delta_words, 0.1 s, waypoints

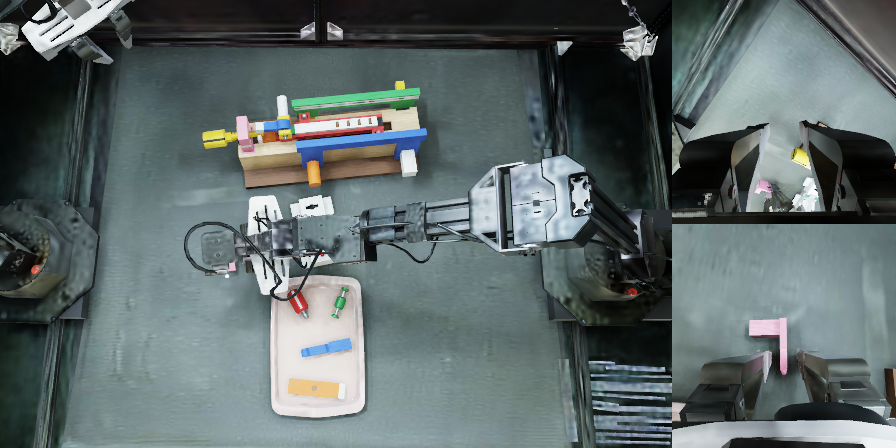R -140 975 204, -52 85 8, -13 -17 98, 22. L -309 764 455, 6 99 8, 79 -10 61, 25. Camera 993, 1 97 25, 100 -1 0

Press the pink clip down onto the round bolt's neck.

R right 1 near 1 tipaway 0 close 22 L right 0 tipaway 0 open 1
